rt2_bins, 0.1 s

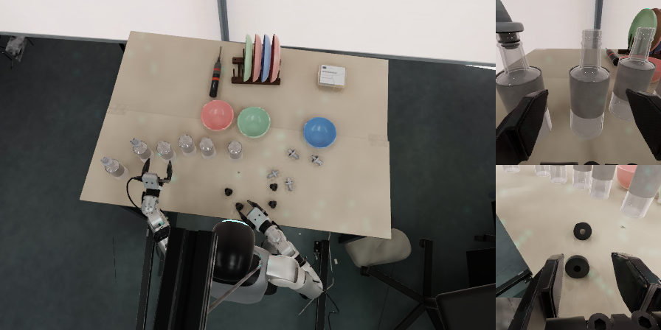R 202 1 55, 57 75 -32, 80 -59 5, 44. L 313 333 104, 100 1 -2, 1 -100 0, 72. Camera -32 -43 1367, 29 4 -96, 15 -99 0

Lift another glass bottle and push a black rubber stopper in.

0 127 128 126 126 129 128 117 129 127 127 128 128 127 30
